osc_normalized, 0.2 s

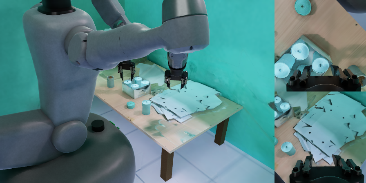R 394 -187 193, 35 36 -87, 71 -70 0, 46. L 386 180 79, 11 14 -98, -71 70 2, 46. Camera -324 -901 755, 51 70 -50, 81 -59 -1

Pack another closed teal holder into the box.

[0.000, 0.000, 0.000, 0.000, 0.000, 0.000, 0.06, -0.026, -0.120, 0.103, -0.023, 0.017, -0.063, 0.07]
